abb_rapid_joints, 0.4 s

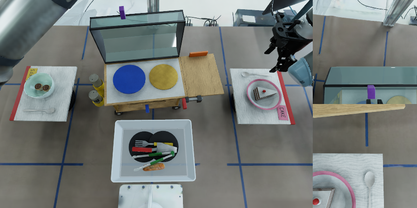R joints 68 -73 99 -88 135 -54, 573 -499 213, 0 6 -100, 100 -4 0, 87. L joints -62 -165 -78 -60 -125 -47, 675 78 469, 9 1 -100, 9 -100 0, 13. Camera 177 -26 811, 35 -1 -94, -2 -100 0
T_ROB_R: MoveAbsJ [68.0,-72.6,98.9,-88.0,134.6,-53.6], vmax, fine, tool0;
T_ROB_R: g_MoveTo 86.9;
T_ROB_L: MoveAbsJ [-62.0,-164.5,-77.6,-60.1,-125.1,-47.4], vmax, fine, tool0;
T_ROB_L: g_MoveTo 13.2;

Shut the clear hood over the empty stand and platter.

T_ROB_R: g_MoveTo 87.6;
T_ROB_L: MoveAbsJ [-60.2,-162.3,-76.8,-63.9,-124.6,-49.0], vmax, fine, tool0;
T_ROB_L: g_MoveTo 40.0;
